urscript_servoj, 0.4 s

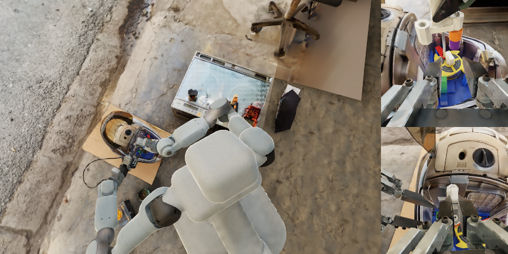R joints -13 84 -65 95 81 -25 52, 391 263 265, 50 51 -70, 72 -69 0, 8. L joints 90 -24 -18 -90 -39 -14 37, 358 284 222, 48 -70 -52, -82 -57 2, 26. Camera 23 89 1531, 23 -13 -96, -49 -87 0
servoj([-0.2320, 1.4684, -1.1400, 1.6499, 1.4160, -0.4416, 0.9116]) # right
rq_move(235) # right
servoj([1.5668, -0.4192, -0.3073, -1.5758, -0.6807, -0.2499, 0.6503]) # left
rq_move(188) # left

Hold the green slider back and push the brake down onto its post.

rq_move(255) # right
servoj([1.5498, -0.3797, -0.2891, -1.6279, -0.6363, -0.0811, 0.5842]) # left
rq_move(186) # left
